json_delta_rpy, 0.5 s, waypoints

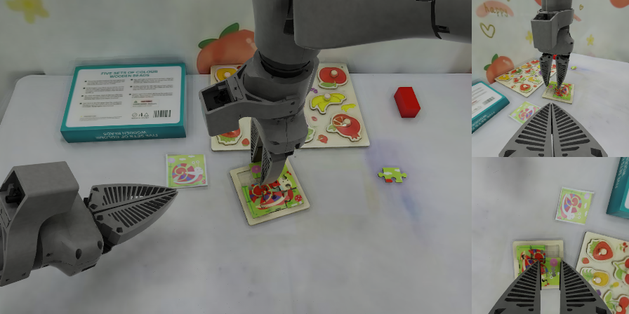R 584 -28 36, 1 1 -100, 97 24 2, 36. L 503 115 99, 47 -74 -48, -84 -54 0, 0. Camera 256 45 584, 54 -5 -84, -4 -100 3

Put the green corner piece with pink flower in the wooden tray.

{"right": {"position": {"x": -5.7, "y": 21.2, "z": -1.1}, "rotation": {"roll": 0.0, "pitch": 0.5, "yaw": 2.5}, "grip": 0.28}, "left": {"position": {"x": 0.1, "y": -0.1, "z": 0.1}, "rotation": {"roll": 0.1, "pitch": 0.0, "yaw": 0.0}}}
